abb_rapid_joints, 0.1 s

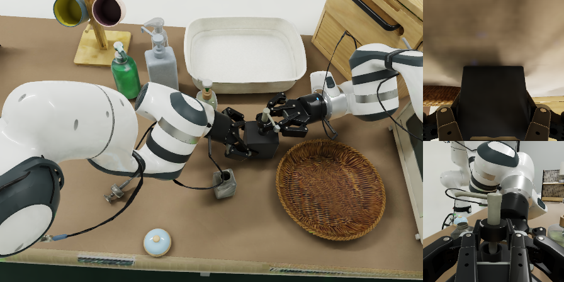R joints -22 38 22 -106 64 79 -137, 497 -137 128, -41 91 7, 91 41 -4, 34. L joints -32 24 -12 -114 -88 148 -57, 495 -125 34, 6 -80 -59, 100 8 0, 71. Camera -3 1 851, 52 -1 -86, 4 -100 4
T_ROB_R: MoveAbsJ [-22.2,38.0,22.0,-105.5,63.8,79.3,-137.0], vmax, fine, tool0;
T_ROB_R: g_MoveTo 34.5;
T_ROB_L: MoveAbsJ [-31.8,24.4,-11.7,-113.7,-88.2,147.8,-57.0], vmax, fine, tool0;
T_ROB_L: g_MoveTo 70.5;

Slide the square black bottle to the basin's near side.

T_ROB_R: MoveAbsJ [-21.7,39.6,21.6,-103.3,61.3,78.6,-138.8], vmax, fine, tool0;
T_ROB_R: g_MoveTo 0.3;
T_ROB_L: g_MoveTo 30.2;
